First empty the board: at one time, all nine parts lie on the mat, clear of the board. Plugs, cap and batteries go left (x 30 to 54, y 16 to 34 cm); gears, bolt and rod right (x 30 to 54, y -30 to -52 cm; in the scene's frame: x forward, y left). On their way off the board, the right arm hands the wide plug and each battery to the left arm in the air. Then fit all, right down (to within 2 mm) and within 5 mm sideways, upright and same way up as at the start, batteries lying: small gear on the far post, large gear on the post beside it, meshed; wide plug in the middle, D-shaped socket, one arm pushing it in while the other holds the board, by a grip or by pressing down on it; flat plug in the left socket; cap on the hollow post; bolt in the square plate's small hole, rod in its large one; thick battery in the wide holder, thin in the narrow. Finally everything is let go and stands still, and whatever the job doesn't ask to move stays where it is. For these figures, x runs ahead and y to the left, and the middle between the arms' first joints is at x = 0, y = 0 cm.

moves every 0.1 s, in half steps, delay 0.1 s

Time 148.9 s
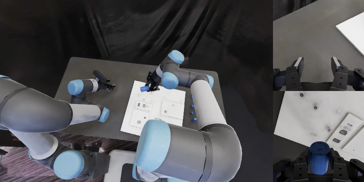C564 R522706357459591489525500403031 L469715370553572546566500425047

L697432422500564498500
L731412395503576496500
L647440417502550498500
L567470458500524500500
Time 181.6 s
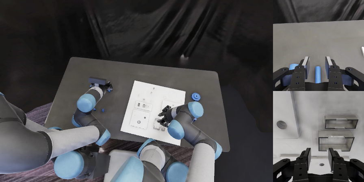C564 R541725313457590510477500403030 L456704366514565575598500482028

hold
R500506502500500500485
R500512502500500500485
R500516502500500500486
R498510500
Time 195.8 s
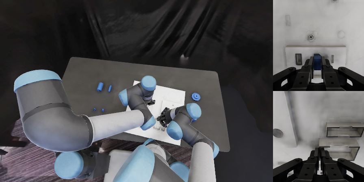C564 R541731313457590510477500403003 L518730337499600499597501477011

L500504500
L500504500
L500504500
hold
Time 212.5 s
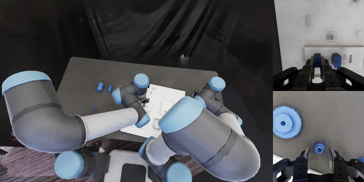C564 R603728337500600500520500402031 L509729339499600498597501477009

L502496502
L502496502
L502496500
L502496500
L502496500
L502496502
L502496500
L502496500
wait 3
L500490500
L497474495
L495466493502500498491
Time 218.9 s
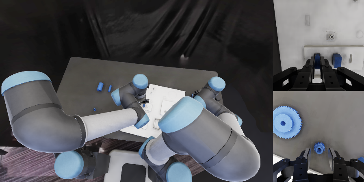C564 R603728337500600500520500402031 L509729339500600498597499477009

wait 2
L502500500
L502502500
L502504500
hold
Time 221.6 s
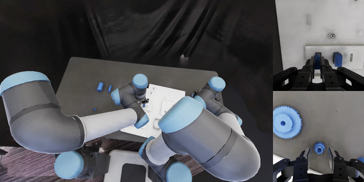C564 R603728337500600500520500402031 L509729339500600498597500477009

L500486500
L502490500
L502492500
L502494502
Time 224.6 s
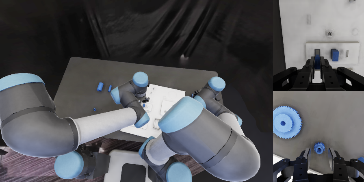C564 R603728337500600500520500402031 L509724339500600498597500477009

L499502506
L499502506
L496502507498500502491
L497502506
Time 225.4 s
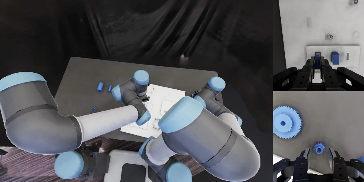C564 R603728337500600500520500402031 L509724340499600497597500477009

L497504506496500501491
L497504506
L497502506
L497502506
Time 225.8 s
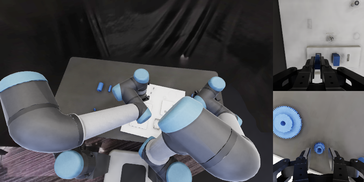C564 R603728337500600500520500402031 L509724341499600495597500477009

L497502506
L496502507498498500491
L498502508
L498502508496500501491
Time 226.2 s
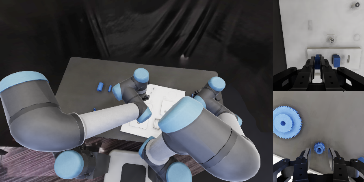C564 R603728337500600500520500402031 L509724342499600495597500477009

L497504506
L496502507
L497502506
L497502506
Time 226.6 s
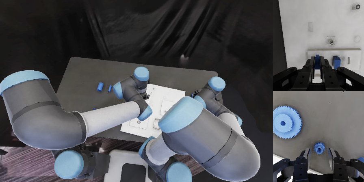C564 R603728337500600500520500402031 L509724343498600493597500477009

L497504506
L496504507498498502491
L496502507
L496502507
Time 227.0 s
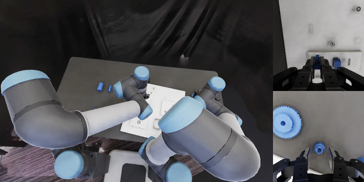C564 R603728337500600500520500402031 L509725344498600493597500477009

L497502506498500500491
L497502506
L497502506
L497502506498500502491
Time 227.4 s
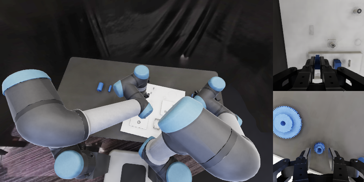C564 R603728337500600500520500402031 L509725345498600492597500477009

L496502507
L496502507
L496504507498500500491
L497504506
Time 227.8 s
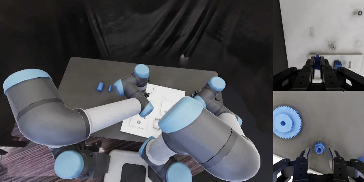C564 R603728337500600500520500402031 L509725346498600491597500477009

L497502506496500501491
L497502506
L496502507
L497504506
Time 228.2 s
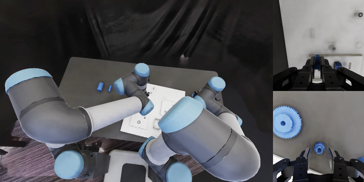C564 R603728337500600500520500402031 L509725347498599489597500477009

L496502507
L497502506498500502491
L496502507
L499502506
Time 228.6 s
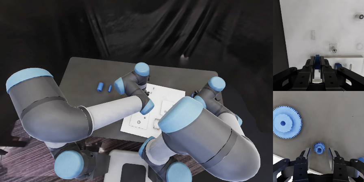C564 R603728337500600500520500402031 L509725347497599489597500477009

L496504507498498500491
L496502507
L496504507
L497502506498500502491
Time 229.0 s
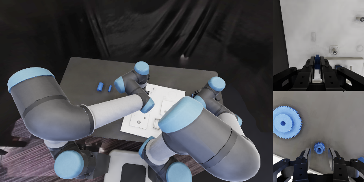C564 R603728337500600500520500402031 L509726349497599488597500478009

L497504506
L497504506
L497504506498500500491
L497504506
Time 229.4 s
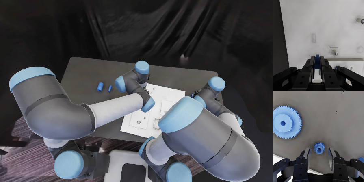C564 R603728337500600500520500402031 L509726349497599487597500477009

L497504506496500501491
L497504506
L498504508
L497504506
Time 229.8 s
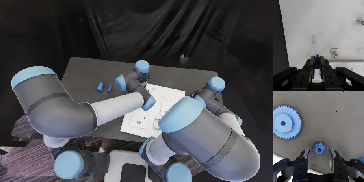C564 R603728337500600500520500402031 L509726350496599485597500477009

L497504506
L497504504
L497506506
L497506506
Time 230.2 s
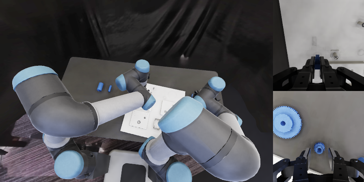C564 R603728337500600500520500402031 L509727351496599485597500477009

L497506506
L499506506
L499506506
L499506506
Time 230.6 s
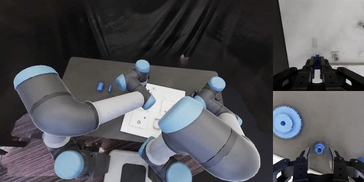C564 R603728337500600500520500402031 L509728351496599485597500477009

L497506504
L497506504
L497506506
L497508506
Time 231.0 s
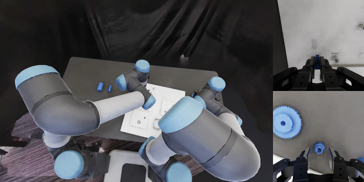C564 R603728337500600500520500402031 L509728352496599485597500477009

L497508506
L497506504
L497506504
L499506504
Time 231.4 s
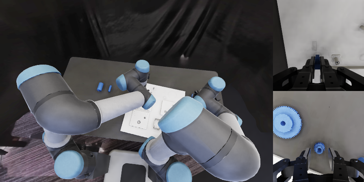C564 R603728337500600500520500402031 L509729352496599485597500477009

L499506504
L497506504
L497506504
L497508504
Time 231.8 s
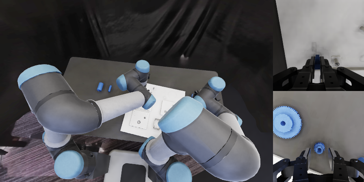C564 R603728337500600500520500402031 L510730352496599485597500477009

L497508504
L495506503
L495504503
L496504501
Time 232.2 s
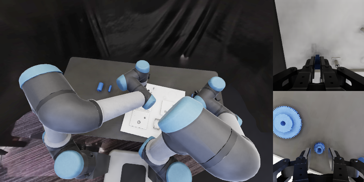C564 R603728337500600500520500402031 L510731353496599485597500477009

L496506501
L496506501
L496506501
L496506499
L496506499
L496506499
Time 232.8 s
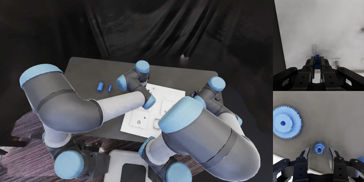C564 R603728337500600500520500402031 L510731353497599485597500477009

L496506499
L496506499
L496504499
L496504499
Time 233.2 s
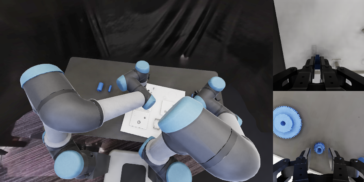C564 R603728337500600500520500402031 L510732353497599485597500477009

L496504499
hold
L500500500
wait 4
L500500500500500500514
L500500500500500500514
L500500500500500500514
L500498500500500500505
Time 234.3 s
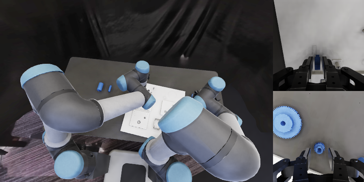C564 R603728337500600500520500402031 L510732353496599485597500477020

L500496500509500498500
L500496498517500495500
L500492498524500494500
L500490498524500492500
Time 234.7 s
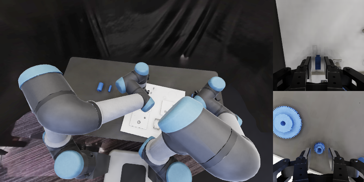C564 R603728337500600500520500402031 L509732353498600491597500477023

L500492498515500495500
L500494498509500498500
L502494498
L502494498
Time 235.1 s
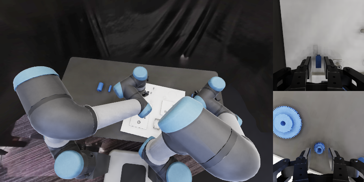C564 R603728337500600500520500402031 L509732353500600500597500478023

L502496498
L502496498
hold
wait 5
L500500500500500500477
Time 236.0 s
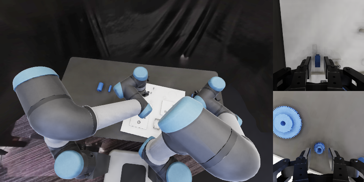C564 R603728337500600500520500402031 L509731353500600500597500477023

L500500500500500500477
L500500500500500500478
L500500500500500500492
L500500500500500500491
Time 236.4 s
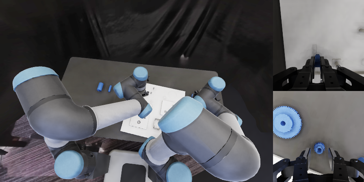C564 R603728337500600500520500402031 L510731353500600500597500477009

L500500500500500500491
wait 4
L500482500
L500464498
L500458482
L500464467
L501480465
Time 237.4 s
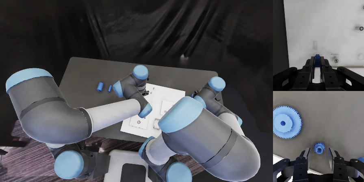C564 R603728337500600500520500402031 L509726351500600500597500478009

L501490474
L500500480
L500500482
L499500484
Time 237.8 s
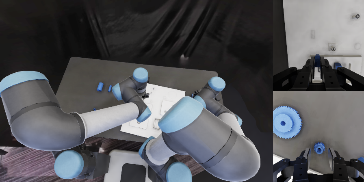C564 R603728337500600500520500402031 L509724346500600500597500477009

L501500486
L500500488
L500500490
L500498492
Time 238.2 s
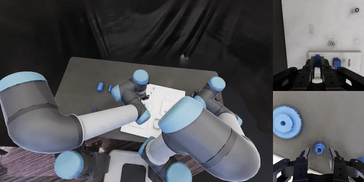C564 R603728337500600500520500402031 L509724343500600500597500477009

L500498492
L502500492
L500500492
L502500492
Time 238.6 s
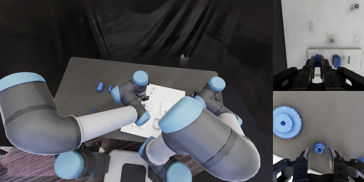C564 R603728337500600500520500402031 L509724342500600500597500477009

L499500494
L499500494
L499500494
L501500494
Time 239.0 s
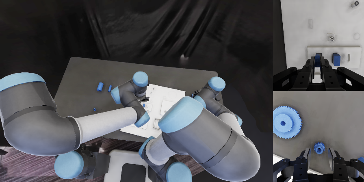C564 R603728337500600500520500402031 L509724340500600500597500477009

L501500494
L501500496
L499500494
L499500494
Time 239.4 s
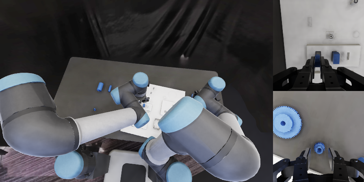C564 R603728337500600500520500402031 L509724339500600500597500477009

L499500494
L501500496
L501500496
hold
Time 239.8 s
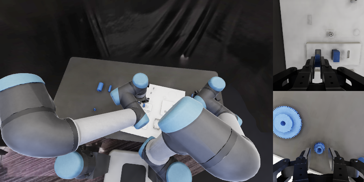C564 R603728337500600500520500402031 L509724338500600500597500477009

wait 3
L500506502
L502520502
L501526504
L500520502
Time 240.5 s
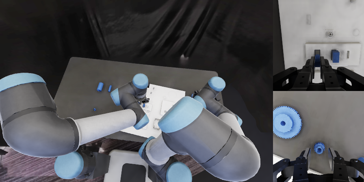C564 R603728337500600500520500402031 L509726338500600500597500477009

L498508502
L498504502
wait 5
L500502500
L500502500
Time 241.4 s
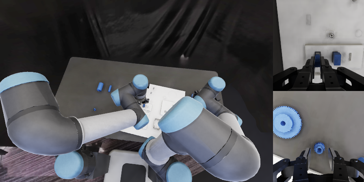C564 R603728337500600500520500402031 L509728339500600500597500477009

L500504500
L500506500
L500506500
L500506500
L498504500
hold
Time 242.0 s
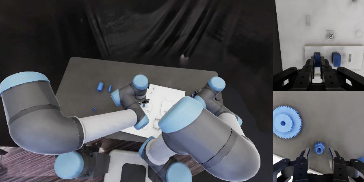C564 R603728337500600500520500402031 L509728339500600500597500477009

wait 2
L498502498498500502491
L498502498495500503491
L500502500
L500502500
L502502500
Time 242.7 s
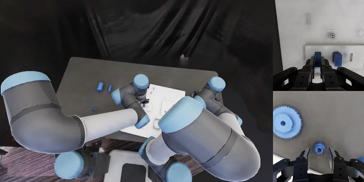C564 R603728337500600500520500402031 L509729338499600498597501477009

hold
L500502500
hold
L500504500
L500504500
L500504500
L500500500
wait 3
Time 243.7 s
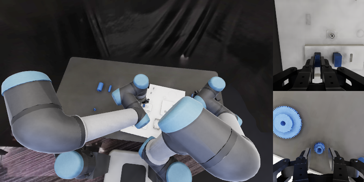C564 R603728337500600500520500402031 L509729339499600498597501477009

hold
L500490498502500498491
L499472496
L499464494505500497491
L501474496
L502488498
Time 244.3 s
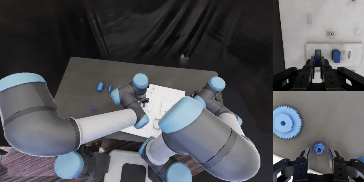C564 R603728337500600500520500402031 L509725338500600500597500478009

L502496500
L502496500
L502496498
L502496498
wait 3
L500506502
L501518504
L501526506
L499518504
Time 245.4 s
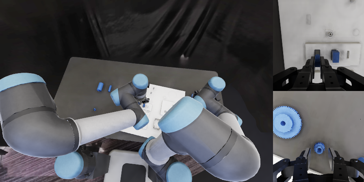C564 R603728337500600500520500402031 L509726338500600501597500477009

L498510502
L496504499
L496504499
L496504499
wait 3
L500504500
L500504500
L500504500
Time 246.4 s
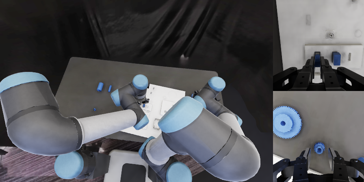C564 R603728337500600500520500402031 L509728339500600501597500477009

L500504500
L500504500
L500504500
hold
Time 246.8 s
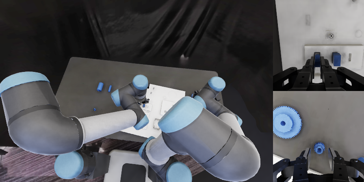C564 R603728337500600500520500402031 L509728339500600501597500477009

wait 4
L500502500
L498502500500500502491
L498502500
L500502500
hold
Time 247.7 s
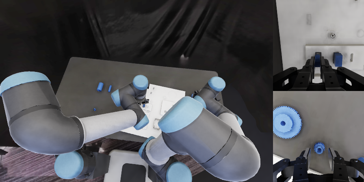C564 R603728337500600500520500402031 L509729339499600500597501478009

L502502500
L502502500498500502491
hold
L500500500500500500491
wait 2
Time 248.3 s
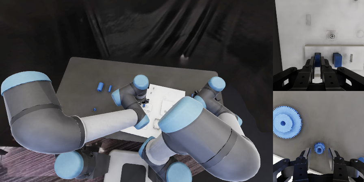C564 R603728337500600500520500402031 L509729339499600500597501478009

hold
L500490498
L501472496
L499462494
L503470496
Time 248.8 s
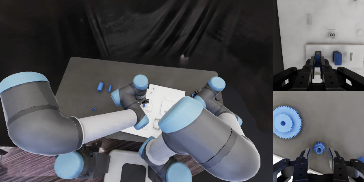C564 R603728337500600500520500402031 L509727338499600500597501478009

L504486499
L506494501
L504494501
L504494501
L504494501
L504494501
L504494501
L504496501
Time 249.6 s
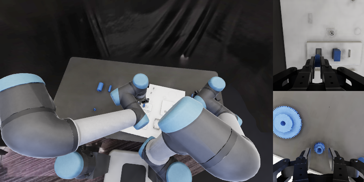C564 R603728337500600500520500402031 L509725338499600500597501478009

L504498501
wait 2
L502506500
L502520502
L501526504
L500520502
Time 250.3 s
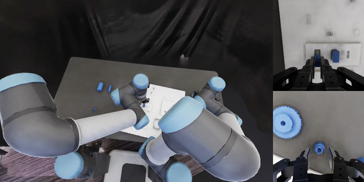C564 R603728337500600500520500402031 L509726338500600500597501478009

L498508502
L496504499
L496504499
L496504499
L496504499
L496504499
L498504500
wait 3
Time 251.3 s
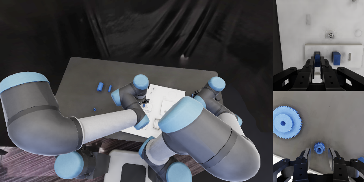C564 R603728337500600500520500402031 L509728338499600500597501477009

L498504500
L498504500
L498504500
L500504500
L500504500
L500504500
